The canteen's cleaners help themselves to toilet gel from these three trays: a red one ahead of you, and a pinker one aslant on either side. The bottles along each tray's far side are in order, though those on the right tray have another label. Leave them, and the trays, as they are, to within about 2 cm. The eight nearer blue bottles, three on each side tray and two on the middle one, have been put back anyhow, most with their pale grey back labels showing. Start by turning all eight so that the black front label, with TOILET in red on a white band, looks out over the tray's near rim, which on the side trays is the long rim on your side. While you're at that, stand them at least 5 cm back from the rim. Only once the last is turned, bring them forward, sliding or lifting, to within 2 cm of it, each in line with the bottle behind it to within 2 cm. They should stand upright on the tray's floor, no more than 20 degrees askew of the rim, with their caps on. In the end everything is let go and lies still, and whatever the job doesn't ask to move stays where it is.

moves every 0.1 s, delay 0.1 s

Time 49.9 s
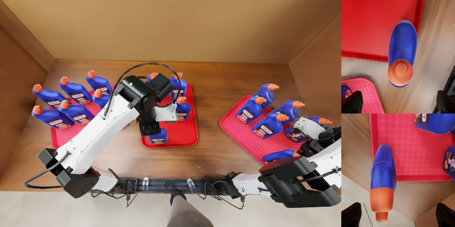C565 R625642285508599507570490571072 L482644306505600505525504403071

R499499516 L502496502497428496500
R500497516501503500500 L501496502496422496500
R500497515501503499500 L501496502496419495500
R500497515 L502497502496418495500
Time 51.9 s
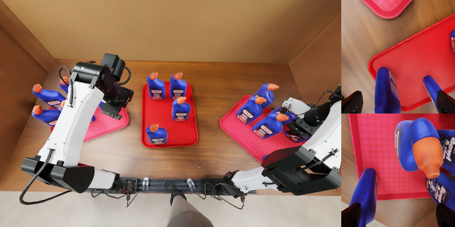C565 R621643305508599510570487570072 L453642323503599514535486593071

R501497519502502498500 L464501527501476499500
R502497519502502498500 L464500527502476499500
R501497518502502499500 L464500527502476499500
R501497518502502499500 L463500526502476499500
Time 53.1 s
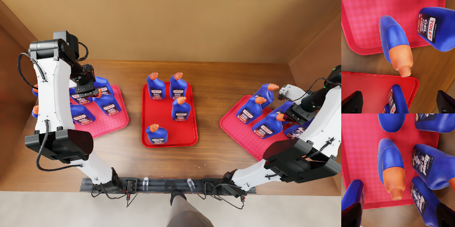C565 R620638318511598517570480569072 L420637346496597523466477591071

R500498505 L494503504499497500500
R500500504 L495503502
R499500503 L496504502
R499500504 L496504501
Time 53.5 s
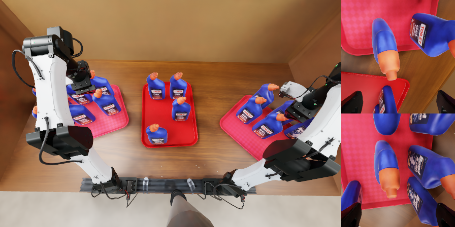C565 R620636319512598518570479568072 L418636347496597524462476589071

R500499503 L496504502
R500499502 L496503502
L497501501
hold
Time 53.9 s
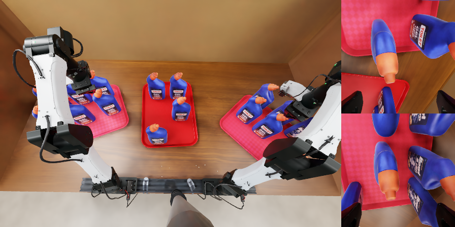C565 R620636320512598517571479567072 L417637348496597523461477589071

hold
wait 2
R500514500496499503496 L499515499494499499496
R499528499492499506500 L500530498489499498500
R499535499491499507500 L500536498488499497500
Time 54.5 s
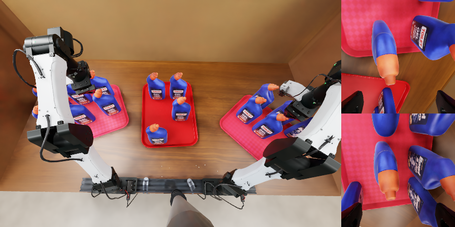C565 R620637320511598516571480567069 L417638348496598521461479590069

R498543497489499508500 L501543496486500497500
R498545498489499508500 L501545495485500496500
R498539498490499507500 L500540497487500497500
R498538498493499505500 L500540499491500498500
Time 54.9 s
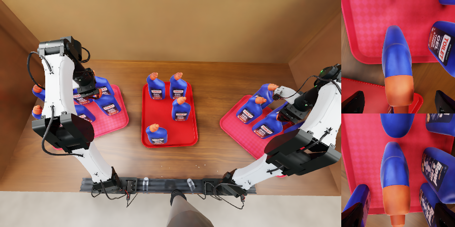C565 R620649320503600506572494569068 L417650346499600506460494592068

R498538498496499503500 L500540499495500499500
R497528496497499503460 L501528497497500499460
R496514495498499502460 L502514494498500499460
R498505497500499501460 L501503497500500500460
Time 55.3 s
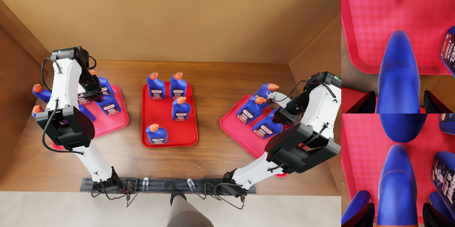C565 R620659320500600501572499569041 L417661347500600499460501592043

R498505497500499501465 L501502497500500500462
R498505497500499501465 L501502497500500500463
R498505497500499501466 L501502497500500500463
R498484498501499499490 L501481498502500500490
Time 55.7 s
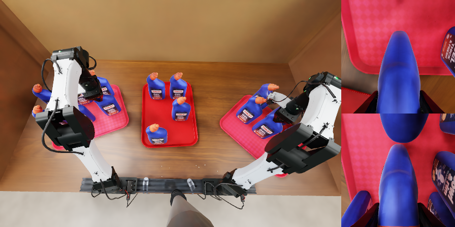C565 R619659320500600502572499569035 L417661347500600500460500592037

R499463498503499498490 L501461498504500501490
R492464489504499498490 L504462489505500501490
R487469482507500495490 L506469485509501502490
R480477471507500495490 L509477474508501502490
